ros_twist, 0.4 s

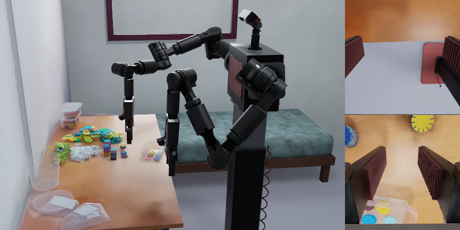R 542 -48 61, 2 1 -100, -12 -99 -1, 38. L 383 458 146, 4 -1 -100, 0 -100 1, 86. Camera 514 1776 855, -10 -93 -34, -99 11 0

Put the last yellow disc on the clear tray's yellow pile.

right_twist: {linear: {x: 0.073, y: -0.062, z: -0.031}, angular: {x: -0.02, y: -0.03, z: 0.09}}
right_gripper: {position: 0.038}
left_twist: {linear: {x: 0.000, y: 0.000, z: 0.000}, angular: {x: 0.00, y: 0.00, z: 0.00}}
left_gripper: {position: 0.086}
